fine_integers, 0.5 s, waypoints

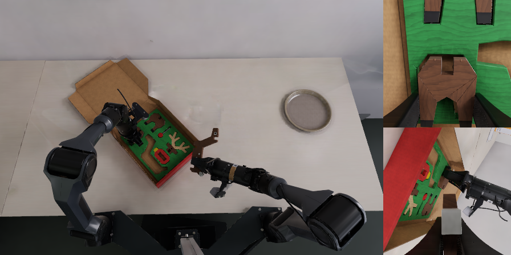R 204 -31 138, 38 84 -39, -11 46 88, 10. L 345 222 33, 0 0 -100, -75 -66 0, 51. Camera 7 -11 956, 37 -1 -93, -2 -100 0
20447,-3083,13809,1514,23365,14441,977,34458,22194,3342,28593,-12918,-25,5108

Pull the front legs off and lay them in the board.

20247,-2801,13843,1439,23351,14626,0,34555,22465,2304,28539,-13062,222,1084
